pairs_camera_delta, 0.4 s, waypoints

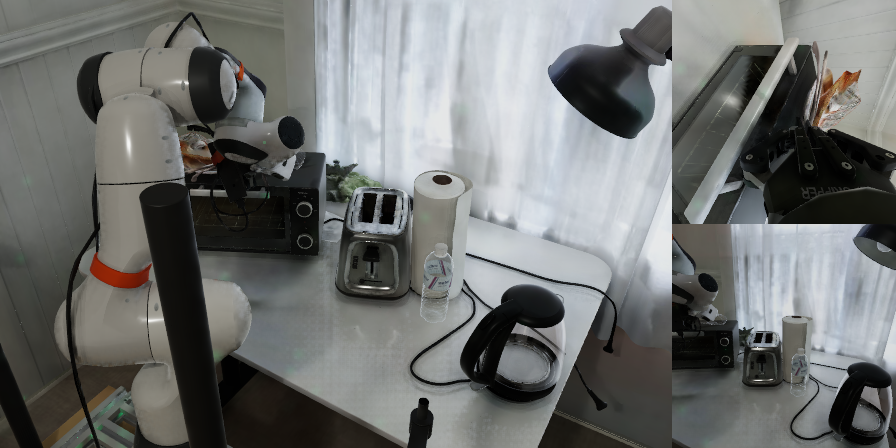R -268 -135 1503, -52 15 84, -38 -92 -7, 6. Camera 923, 0 -84 -54

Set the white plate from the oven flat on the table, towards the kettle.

position x=-2 y=-24 z=-19 rotation rx=+1.7 ry=-1.4 rz=+1.6 grip=-6
